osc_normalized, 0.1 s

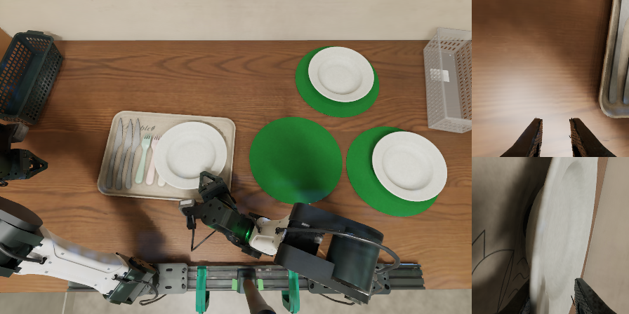R 255 112 52, 78 45 -42, 37 21 91, 27. L 269 523 122, 27 -25 -93, 0 -97 26, 22. Camera 63 34 785, 33 -1 -95, 0 -100 1

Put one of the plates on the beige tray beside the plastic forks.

[-0.029, -0.020, 0.016, 0.000, 0.000, 0.000, 0.38, 0.000, 0.000, 0.000, 0.000, 0.000, 0.000, 0.54]
